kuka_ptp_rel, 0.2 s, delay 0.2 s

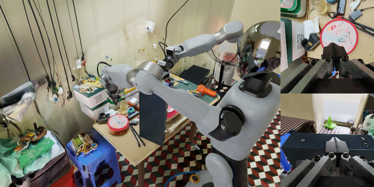R joints -121 -66 81 87 106 15 -56, 423 160 426, -28 92 -27, 96 29 3, 1. L joints 120 65 -56 -62 -70 6 54, 661 259 208, 20 -21 -96, -97 -14 -18, 4. Camera -186 832 1023, 59 -55 -59, -68 -73 0

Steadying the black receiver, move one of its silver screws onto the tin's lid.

R: PTP_REL {A1 -0.04, A2 0.02, A3 0.05, A4 -0.01, A5 0.15, A6 -0.30, A7 -0.05}
R: GRIP(1.8)
L: PTP_REL {A1 3.70, A2 0.55, A3 -0.24, A4 2.32, A5 -0.08, A6 -1.18, A7 -1.45}
L: GRIP(0.0)
